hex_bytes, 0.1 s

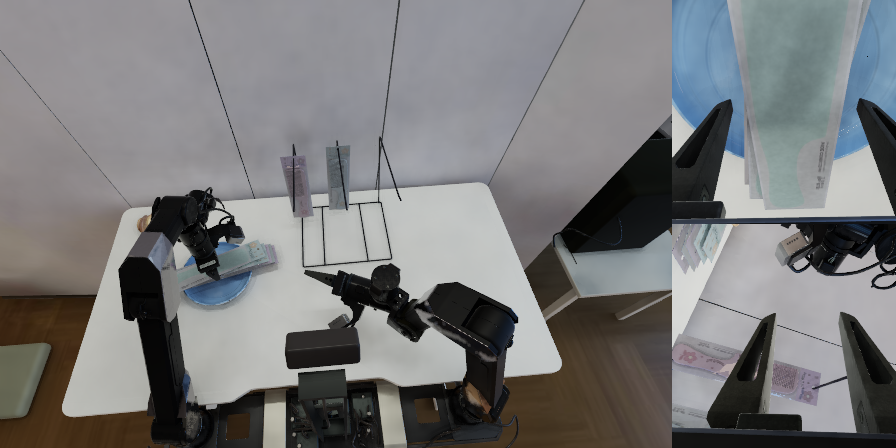R -66 732 355, -94 3 35, -16 -92 -35, 40. L -343 834 437, 0 100 1, 43 1 -90, 82. Camera 903, -1 83 56, 100 2 0

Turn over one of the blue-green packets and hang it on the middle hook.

82F80D8707E080C7A29638047FC80680080080026A
